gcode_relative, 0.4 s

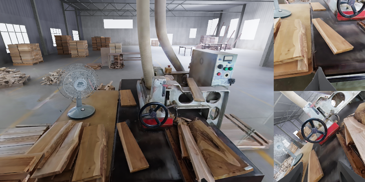R 493 -221 206, 99 4 9, 10 -70 -71, 52. L 475 180 197, 96 -4 -26, -4 -100 0, 0. Base. Head 0 22. Camera 146 58 743, 93 -1 -38, -1 -100 0

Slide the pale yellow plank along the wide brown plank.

M100 (base) 20.4 0.5 -0.2
